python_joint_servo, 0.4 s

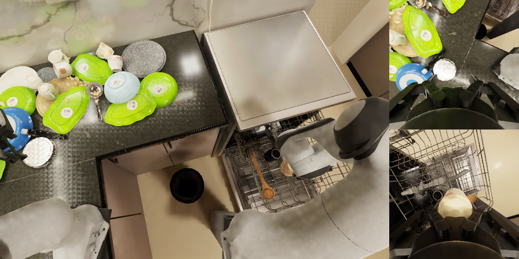R joints -35 39 2 -145 26 183 -16, 305 -557 -94, -2 0 -100, -100 -1 2, 77. L joints 28 -30 16 -168 11 139 37, 244 518 185, 1 0 -100, -75 -66 -1, 85. Camera 100 -106 901, 33 2 -94, 7 -100 0
right.servo_j([-0.618, 0.672, 0.029, -2.537, 0.449, 3.203, -0.274])
right.gripper.move(0.077)
left.servo_j([0.490, -0.521, 0.274, -2.924, 0.187, 2.420, 0.652])
left.gripper.move(0.085)

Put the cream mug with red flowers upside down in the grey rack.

right.servo_j([-0.748, 1.029, 0.102, -2.344, 0.387, 3.383, -0.289])
right.gripper.move(0.036)
